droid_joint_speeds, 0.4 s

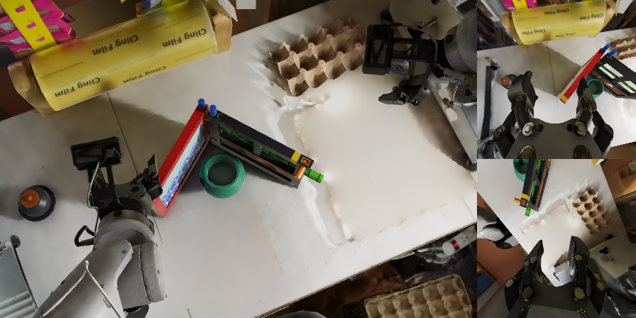R joints 78 -36 -62 -78 40 -50 75, 452 -366 286, 27 39 -88, 84 -54 1, 49. L joints 106 76 -123 -118 -85 26 11, 505 76 227, 80 -16 -59, -18 -98 2, 79. Camera 200 2 1063, 28 -12 -95, -39 -92 0

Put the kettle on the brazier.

[0.00, 0.00, 0.00, 0.00, 0.00, 0.00, 0.00, 0.59, 0.00, 0.00, 0.05, 0.03, -0.17, 0.10, 0.03, 0.34]
